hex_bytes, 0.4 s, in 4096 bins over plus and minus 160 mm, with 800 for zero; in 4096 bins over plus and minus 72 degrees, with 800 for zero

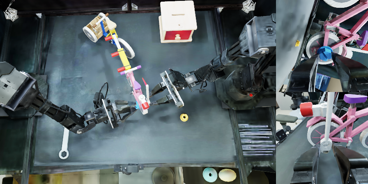R 41 815 225, -90 16 -41, -39 10 91, 23. L -22 812 199, 92 4 38, -11 -92 37, 24. Camera 914, -1 95 30, 100 1 0

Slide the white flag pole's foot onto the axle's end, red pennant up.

80E7FF864800800800FFF800800800800800800FFF
